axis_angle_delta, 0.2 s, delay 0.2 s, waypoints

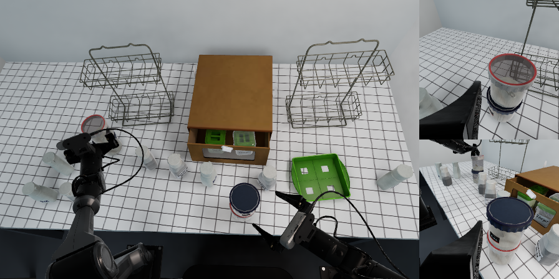R 154 -72 200, 52 80 -30, 83 -55 -1, 100. L 339 486 203, 82 44 -38, 47 -88 -1, 100. Camera 1 7 915, 44 12 -89, 10 -99 -9

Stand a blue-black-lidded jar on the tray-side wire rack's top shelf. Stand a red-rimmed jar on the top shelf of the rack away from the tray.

right position: 3.5 5.4 -3.0; rotation: -0.88 0.44 0.15 0.1
left position: 5.2 3.0 -3.0; rotation: -0.13 0.11 -0.99 0.7
